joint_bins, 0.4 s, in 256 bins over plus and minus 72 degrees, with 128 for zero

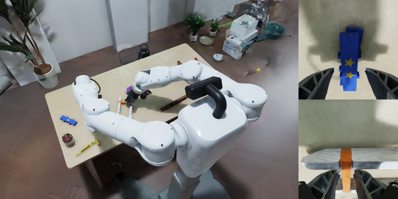R joints -9 -97 -41 -40 -83 -24 -20, 540 138 19, 22 44 -87, -89 45 1, 21. L joints 10 -55 18 -38 88 -52 12, 597 346 47, 25 -4 -97, 17 99 1, 49. Camera -277 364 1099, 56 -27 -78, -43 -90 0

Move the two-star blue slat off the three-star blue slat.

128 128 128 128 128 128 128 66 130 126 129 132 129 129 130 157
